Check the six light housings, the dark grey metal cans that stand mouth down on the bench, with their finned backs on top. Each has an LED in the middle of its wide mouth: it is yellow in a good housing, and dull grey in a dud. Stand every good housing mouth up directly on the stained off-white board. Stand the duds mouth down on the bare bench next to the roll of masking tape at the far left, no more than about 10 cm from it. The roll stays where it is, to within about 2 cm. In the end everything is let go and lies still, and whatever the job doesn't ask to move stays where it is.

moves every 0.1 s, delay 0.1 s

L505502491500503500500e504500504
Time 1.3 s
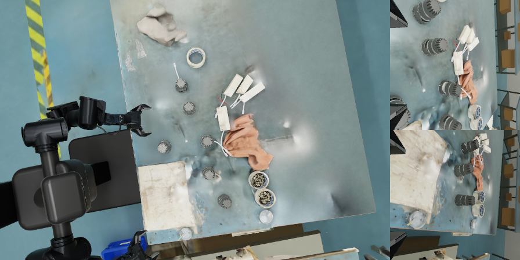C587 R452826137572557540548501412107e330798118 L448824275582557503504500400107e337821272

L515509467499510502500e515501516
L521519441499517504500e529500529
L518528431500520507500e536497537
L505537436503520511500e538493538
L497537456505516512500e534491533
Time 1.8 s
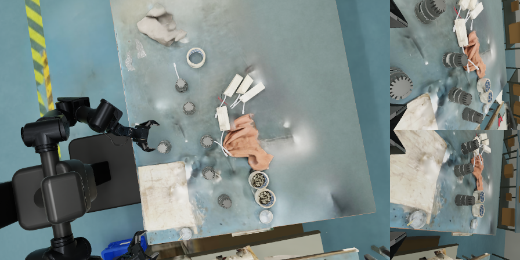C587 R452826137572557540548501412107e330798118 L454833252576563484481498402107e345821282

L495526476505509508500e522493522
L498511493503503503500e509496509
L499503498
hold
hold
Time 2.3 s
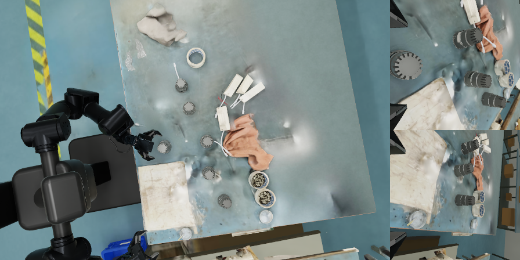C587 R452826137572557540548501412107e330798118 L453842243567571479470500405107e354818291

hold
L504505499500500500492
L507509497500500500492
Re498490487 L506510496500501500494
Re498487482 L505511496500501500488e505494512
R498502498 L504513498500500500490e504493513
R499501498 L503515499501500501492
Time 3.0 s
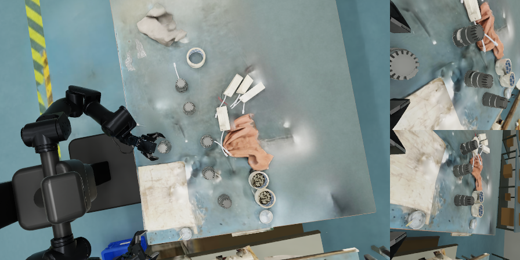C587 R452825138572556540548501412107e330795114 L456846242568570478470499405094e355817293

Re499489487 L502516499500500501488
Re499486484 L501515498500501500489
R498503498 L499516499500501500492
R499502499 L498512498
L498507499500500501460
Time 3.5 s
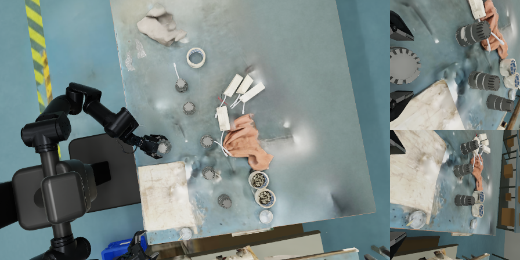C587 R452825138572556540548501412107e330792110 L457853242568570479470500405079e355816296

Re500494493 L499502499500500501460
Re500494493 L499501500500500500469
L499501500500500500478
L499501500500500500477
L499501500500500501477
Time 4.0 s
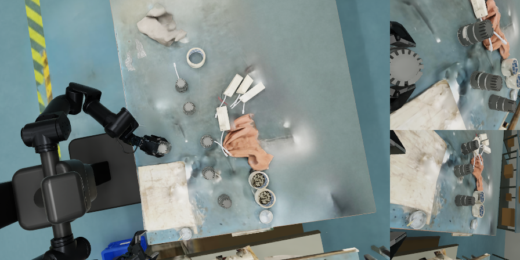C587 R452826138572557540548501412107e331791108 L457854242568570479470500405060e355816296

R503494509 L500490499
R506487518 L500480499
R511477532505499501500 L505464497495498499490
R513472540509500502500e545539497 L509455496490497498490
R518465540512501502500e563551508 L512452494485495498490
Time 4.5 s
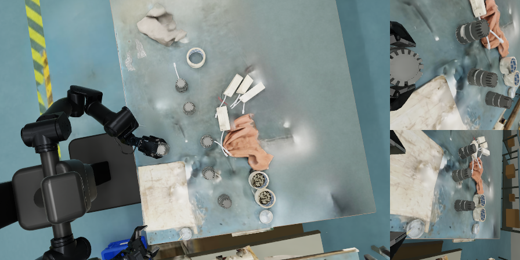C587 R453822146569558542547508412107e339798109 L456846240565572475470495405060e357817292

R518466538515501503500 L513452493482494500490e515505489
R524463536517502502500 L514453492481494500490e518501496
R525461538519502502500 L516455495482494500490
R520464541520501505500e537494472 L514455492481494500490
R516470544520501508500e528488469 L513455491481494501490e514499499
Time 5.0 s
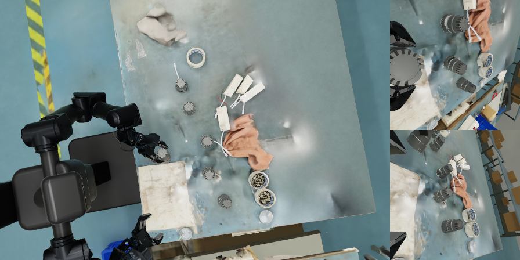C587 R458809164567552553543532415107e367817116 L460826235567563460477467408060e363820287

R509482540516499510500 L512458491481494501490e511498503
R508480538517499508500 L510461491482495501490
R509479535517500507500 L508464490481496501490
R508479534518500507500 L509465492480495501490
R507480531518501507500 L509468493480494501490
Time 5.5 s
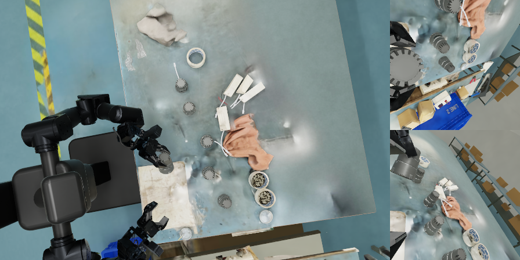C587 R465795184561540568532566432107e379816111 L466803229570547446486434426060e369820284

R507481529518501507500 L507471493481495501490e497502497
R506483527519500507500 L505474493481495501490e494501502
R506484524519501507500 L503477493481496501490
R505486521518501508500e498504512 L502479492480497502490
R504487520518501508500e496502505 L503480494480496502490e490504492
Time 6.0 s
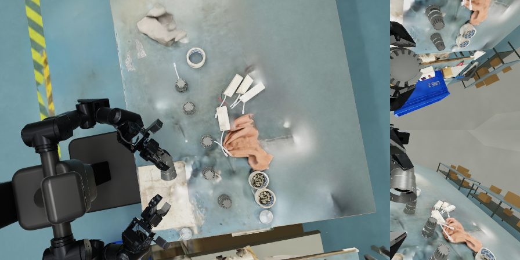C587 R469787196559526576522586454107e382821122 L469791226574530440493414449060e367822280

R502492516517500508500 L503482496480495501490e486502497
R501493515518500508500 L500487494481496501490
R502494511518501508500e487501505 L499489494480496502490
R501495510518501508500e487499497 L500490496480496502490e482503490
R498500507513500507500 L500493498483497501490e484500502
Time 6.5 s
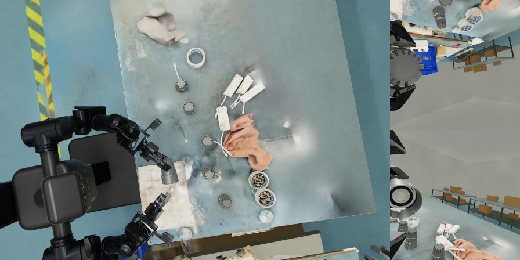C587 R471781203558506581507599487107e378822127 L471782224579508440499401485060e361825272

R498501506511500506500 L498497497488498501490
R499500503507501503500e494498494 L498498497493499500490
R499500502e499497490 L498497498e496499503
R497501502 L499498500e499499507
R498500502 L499498500
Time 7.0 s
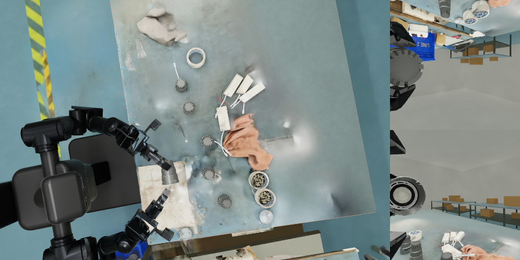C587 R471781204559500581500600500107e374822125 L471782223581501441501400500060e356825272

L499496499
L499496500
L499496500
L499496500
L499497500
L500497500
L500498500
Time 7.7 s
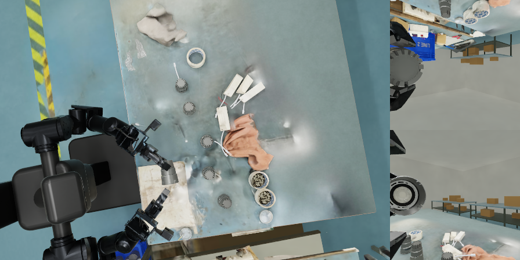C587 R471781205559500581500600500107e374822125 L471781223581500441500400500060e356824273

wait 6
L502500501501499500490e501500500
L507505504504498499490e504500501
L514511508508497498490e507499503
L523518514511495497490e511499505
L530522520514493496490e515498508
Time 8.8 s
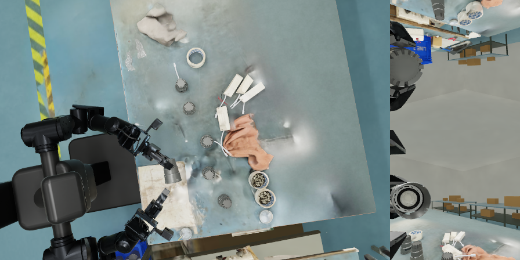C587 R471781205559500581500600500107e374822125 L475784225583502444498400493060e359824273

L535528524518493496490e518497509
L539531530521492497490e521496510
L542534537523492497490e523495511
L543537542524492498490e524493512
L544541549526492500490e526492513
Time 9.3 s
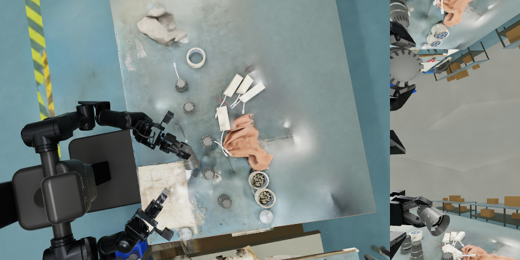C587 R471781205559500581500600500107e374822125 L493799239590515459495410457060e368822278

L542542555527493501490e527490513
L540542563527493503490e527489513
L536542569526493506490e527487514
L530541574525493508490e527485514
L524538578524493510490e526485513
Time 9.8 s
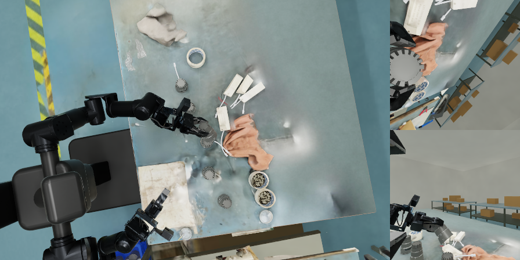C587 R471781205559500581500600500107e374822125 L512823269592535481506441420060e381817284

L517537579522493511490e525484513
L510532579520493512490e523483512
L502530577517493514490e521483512
L496524572514493514490e519483511
L491519567512493513490e516484510
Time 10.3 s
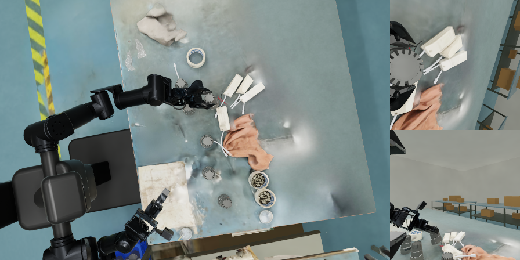C587 R471781205559500581500600500107e374822125 L516841308581558508525478406060e392809290

L488516558510494512490e514486508
L487513550508495510490e512488507
L488509539506495508490e509490505
L490506529504496507490e507492504
L494503517502498504490e505494503
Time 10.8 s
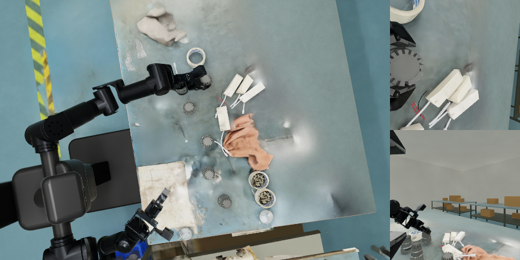C587 R471781205559500581500600500107e374822125 L510849332568570524535498406060e397804294

L498500509e502498502
L498501505
L499500503
L499500503
L499500503
L499500503
L499500503
L499500502
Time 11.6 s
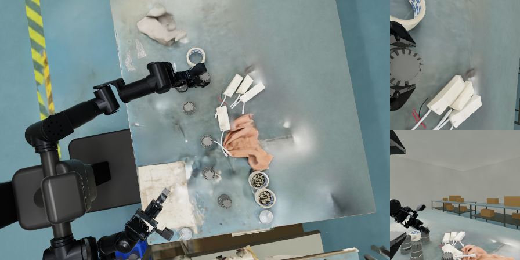C587 R471781205559500581500600500107e374822125 L509849335566571525536499407060e398802294

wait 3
L499505501
L500510501
L499515500
L499516497
L499511497500500501515
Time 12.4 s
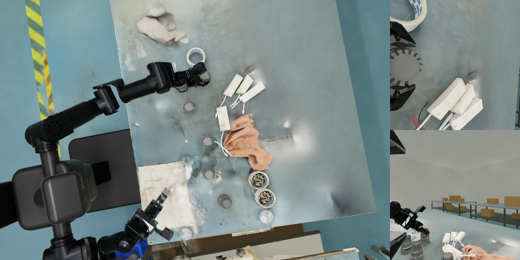C587 R471781205559500581500600500107e374822125 L509852336566571526537500407060e398803294

L500505497500500501515
L500502498500500500513
L500502499
L499503498
L498504498
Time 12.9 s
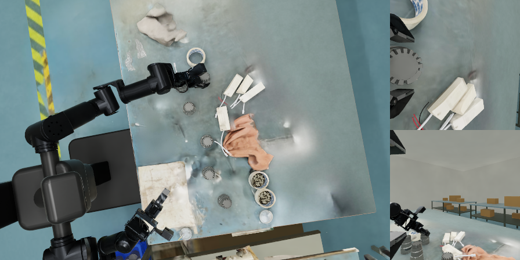C587 R471781205559500581500600500107e374822125 L509853336566570526537500407074e398803294

L498504498
L499488499500500501508
L499473499500500501508
L496461491500500499530
L490460483500500499526
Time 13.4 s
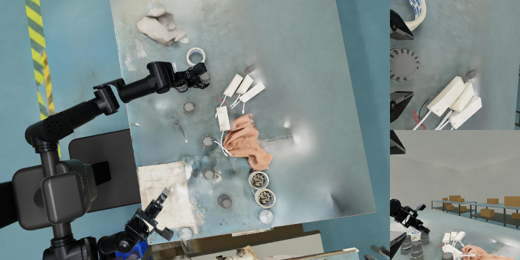C587 R471781205559500581500600500107e374822125 L508847335565571526537500407084e398803294

L489475482500501500518
L492486487500501500505
L495497493
L498501496
L499504498
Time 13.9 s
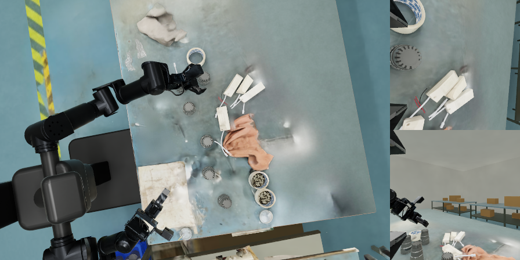C587 R471781205559500581500600500107e375822125 L505836330566570526536500407107e397805293

L499504498
L499503498
L499503498
L499503499
L499503499
L499503498
L499503498
L499503499
L499503499
L499503498
L499503498
L499503499
L499503499
L499503498
L499503498
L499503499
L499503499
L499503498
L499503498
L499503499
L499503499
L499503498
R505505505e506500498 L499503498
R517521518502498501500e516500498 L499503499
R528542533502497501500e528500498 L499503499
R530557542500497501500e533499498 L499503498
R522557540497496500500e532498497 L499503498
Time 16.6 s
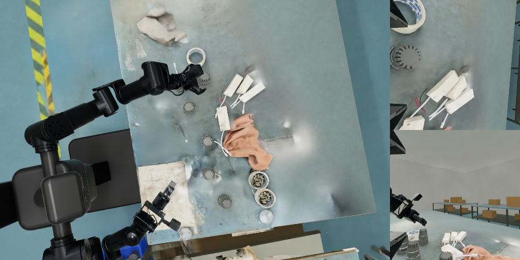C587 R478792214557497582500600503107e380822125 L505836329566570526536500407107e397805293

R512542527496497500500e523498498 L499503499
R506518511e511499499 L499503499
R502504503 L499503499
L499503498
L499503498
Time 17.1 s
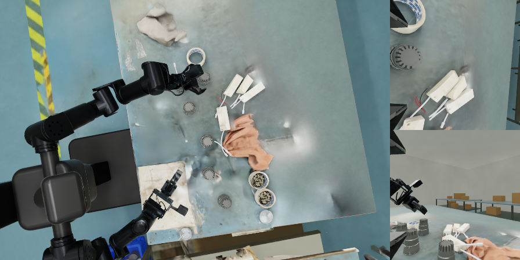C587 R482805223555500584500600500107e388821124 L505836329566570526536500407107e397805293

L499503499
L499503499
L499503499
L499503498
L499503498
L499502499
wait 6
L498501496e498502499
L493503487500502500500e489507500
L485505473501505499500e478514500
L476508462502507499500e468518501
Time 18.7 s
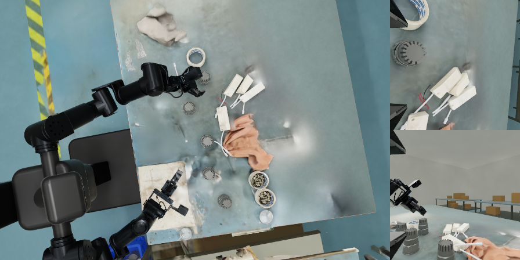C587 R482805223555500584500600500107e388821124 L503837325567570524535499406107e394807293

L468511450501509500500e461519501
L462512446500510501500e460517501
L462510447500511502500e462514501
L466508454500510502500e469509501
L477505470501506501500e479505501
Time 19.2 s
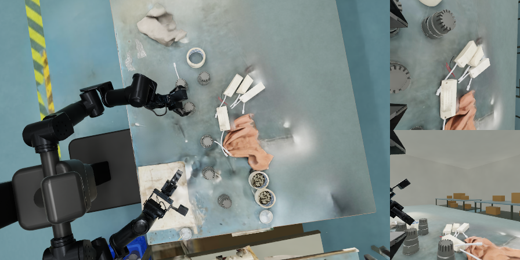C587 R482805223555500584500600500107e388821124 L488841300570570513519499402107e377814293

L489503489e490502500
L498500498
hold
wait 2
L508505501500500500493
L515510502500500500493
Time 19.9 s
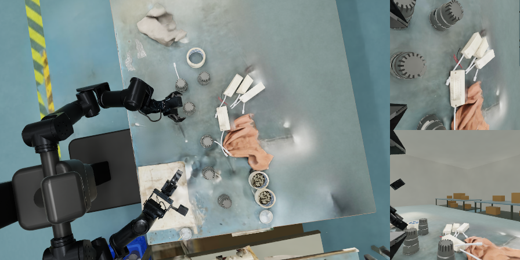C587 R482805223555500584500600500107e388821124 L484842295570571511516500401106e373816293

L514517501500501500484
L511520501500501500488
L506525500500500500481
L503526500500500500487
L499518499499501501460e497499504
